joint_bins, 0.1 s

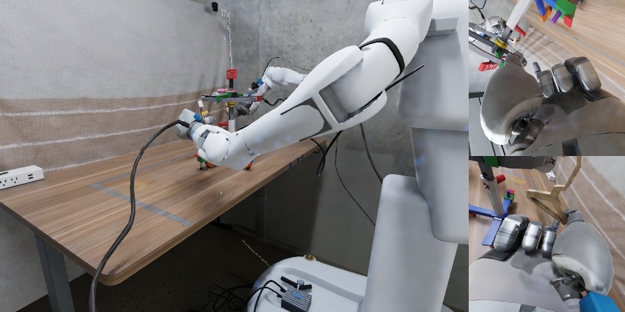R joints -17 -45 -30 -86 146 -38 -63, 675 -145 223, 59 81 2, 15 -14 98, 20, tips -47 -147 232, -45 -175 232, -20 -142 134, 1 -143 131, 21 -149 123. L joints 56 67 31 -92 -31 -36 6, 530 213 211, 17 -94 -31, 98 17 1, 28, tips -65 146 219, -65 183 219, -32 149 122, -11 151 120, 9 157 112. Camera -16 916 329, 50 -82 -27, -85 -52 0

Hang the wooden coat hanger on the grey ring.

129 128 127 129 128 127 128 0 128 128 128 128 128 128 128 128 128 128 128 128 128 128 128 128 128 128 128 128 128 128 81 128 128 128 128 128 128 128 128 128 128 128 128 128 128 128
